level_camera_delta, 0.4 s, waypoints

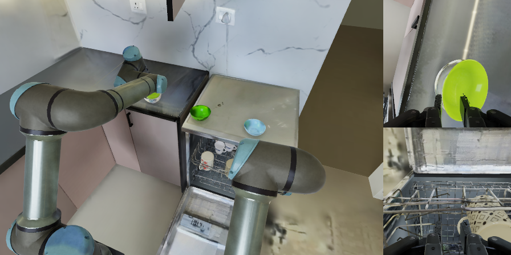R 301 1021 725, 14 93 35, -93 0 37, 26. L -242 709 1047, 6 90 43, 11 -43 89, 27. Camera 199, 0 69 73, 100 0 0

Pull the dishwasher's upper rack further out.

R504527509500500500499 L500500500500500500499
